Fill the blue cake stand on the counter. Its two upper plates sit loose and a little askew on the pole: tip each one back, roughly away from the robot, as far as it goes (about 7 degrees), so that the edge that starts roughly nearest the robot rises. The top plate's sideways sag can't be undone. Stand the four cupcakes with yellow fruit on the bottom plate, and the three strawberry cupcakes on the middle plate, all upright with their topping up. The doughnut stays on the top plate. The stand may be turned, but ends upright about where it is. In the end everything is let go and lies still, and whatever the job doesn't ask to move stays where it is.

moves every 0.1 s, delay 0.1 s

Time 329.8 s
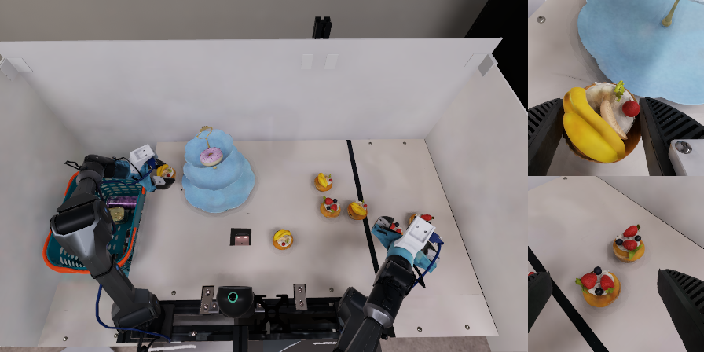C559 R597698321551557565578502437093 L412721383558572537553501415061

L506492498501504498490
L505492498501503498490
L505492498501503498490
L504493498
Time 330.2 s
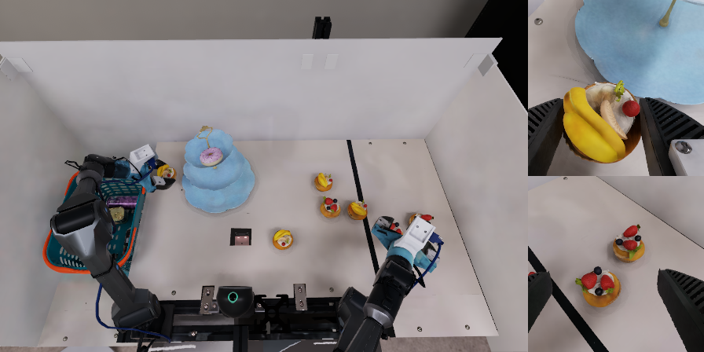C559 R597698321551557565578502437093 L413721383559572536552500414061

L503494500
L501495501
L501497501
L500498501
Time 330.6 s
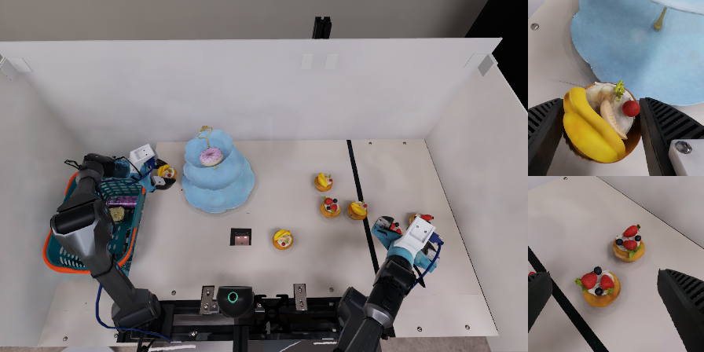C559 R597698321551557565578502437093 L414720382561571535549500413061

L500498501
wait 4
L507499502
L515499505
L525501505
L533504504
L536507502
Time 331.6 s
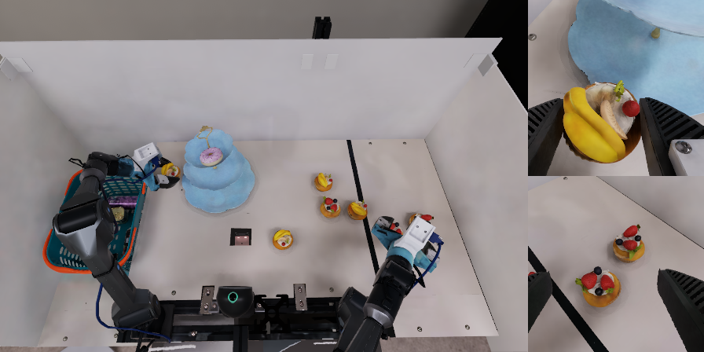C559 R597698321551557565578502437093 L418719384562571535548501412061

L536509501
L533513500
L530515500
L525515500
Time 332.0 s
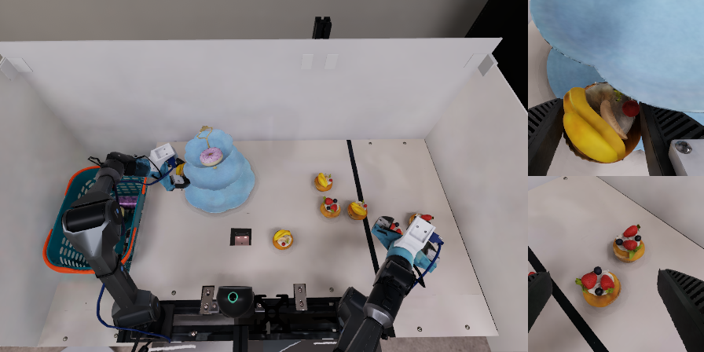C559 R597698321551557565578502437093 L430721384562571534548501412061

L522514500
L516513500
L512514500
L507513500
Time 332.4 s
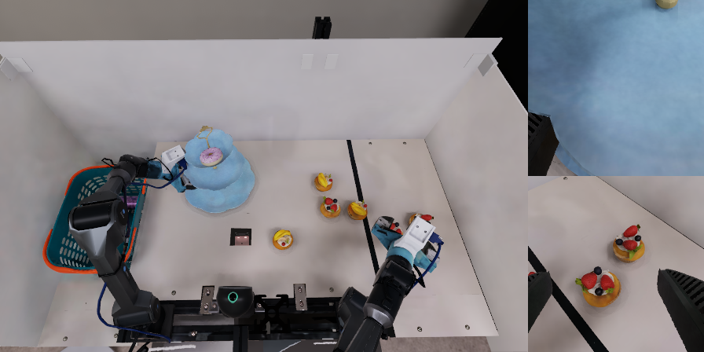C559 R597698321551557565578502437093 L437723385561571535549501413061

L504513499
L503512498498500501516
L502512497498500501516
L502512497498499501512
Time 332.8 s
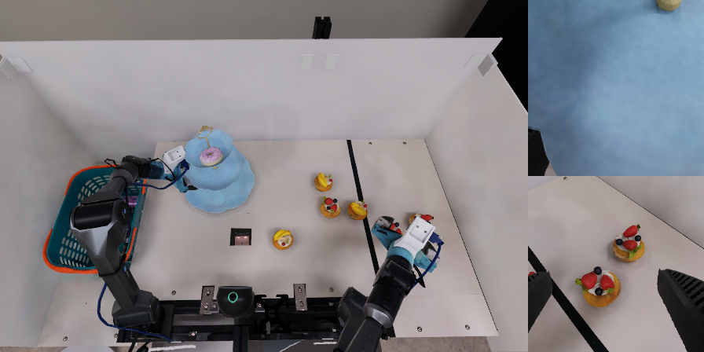C559 R597698321551557565578502437093 L438724385561570536549502413069

L501511497
L501511497
L501511497
L501509498
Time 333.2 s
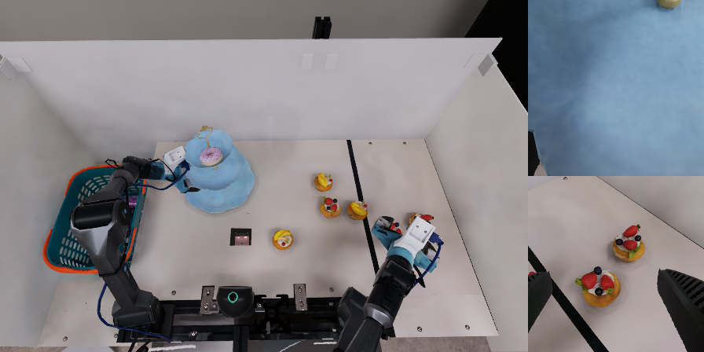C559 R597698321551557565578502437093 L438725385561571536550501413076

L500506499
L500503499
hold
hold
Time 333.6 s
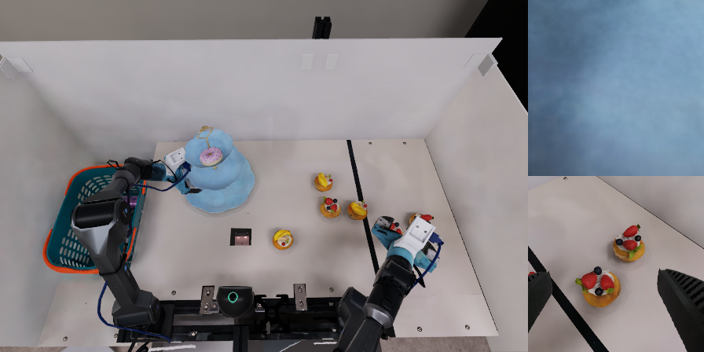C559 R597698321551557565578502437093 L438727385560571536550501413076

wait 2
L491496495
L483493491
L468482483
L456471477
L460467475
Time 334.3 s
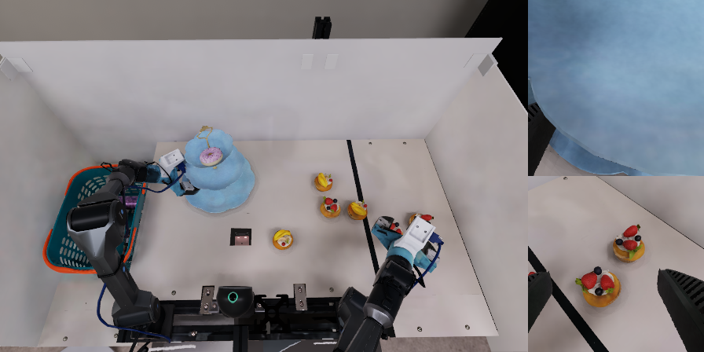C559 R597698321551557565578502437093 L433725382560571536551500414076

L468470475499501501500
L484475471495497502500
L496479466491493503500
L513483458486486504505
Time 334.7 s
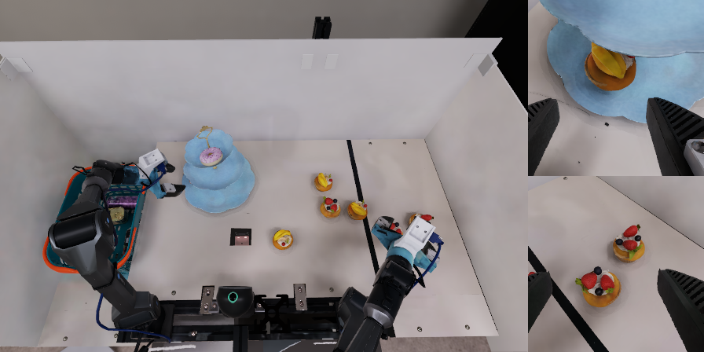C559 R597698321551557565578502437093 L423716374558573537554500416076

L525485453484480505505
L537489452484475503505
L542491454487471501500
L548494458491472498505
